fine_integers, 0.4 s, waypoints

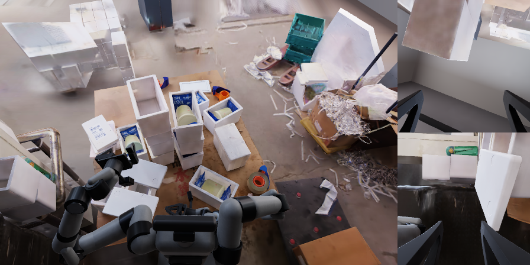R 166 100 253, 20 98 -2, 4 -3 -100, 42. L 278 249 646, 94 3 -35, -13 95 -28, 89. Camera -151 -27 1382, 57 -1 -82, 1 -100 2
16560,10044,25301,-15907,1275,-1873,4187,27778,24950,64639,-3177,19097,-1823,8938

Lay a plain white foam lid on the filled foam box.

16457,10912,25508,-15589,1600,-1684,4264,27778,24950,64639,-3177,19097,-1823,8910
